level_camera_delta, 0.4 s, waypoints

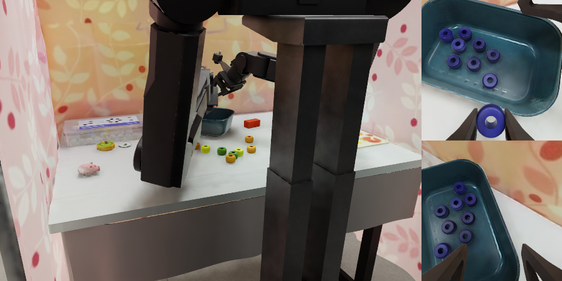R 31 267 1219, -52 75 41, 62 0 78, 55. L -26 295 1085, 2 73 69, 100 -1 -1, 26. Camera 391, 0 34 94, 100 -1 0

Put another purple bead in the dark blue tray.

R540483515509506510508 L511503580499519500486
